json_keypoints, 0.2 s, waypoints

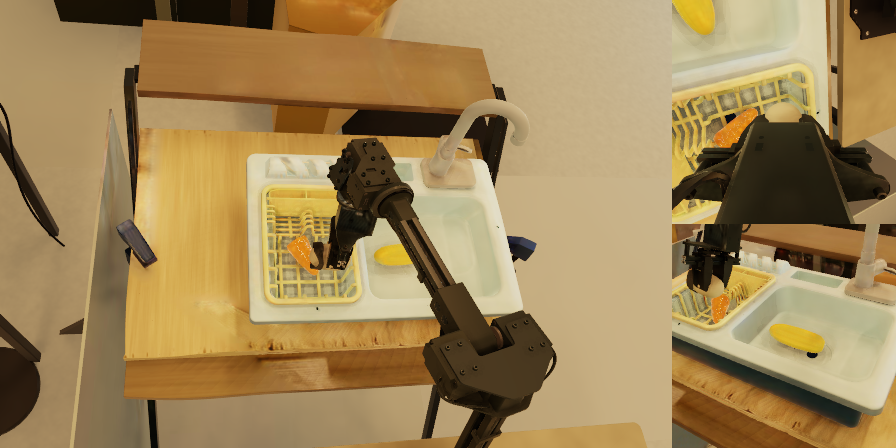R 300 109 106, -36 5 -93, -92 12 36, 24. Camera -8 249 770, 46 -19 -87, -6 -98 18
{"arm": {"points": [342.7, 103.5, 217.8, 320.0, 106.4, 97.9, 279.4, 111.8, 113.8]}}

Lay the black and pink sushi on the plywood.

{"arm": {"points": [348.7, 139.4, 214.8, 331.2, 141.6, 94.5, 294.6, 144.9, 106.1]}}
